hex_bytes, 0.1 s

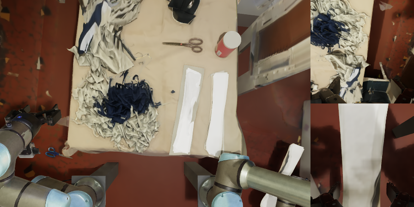R 713 1442 -270, 0 100 1, -87 -1 49, 81. L -354 853 71, 0 87 49, -100 1 -1, 87. Camera 2080, 2 100 10, 100 -2 0

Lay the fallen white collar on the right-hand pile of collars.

7958C97357F88027D1159800800800800800800017
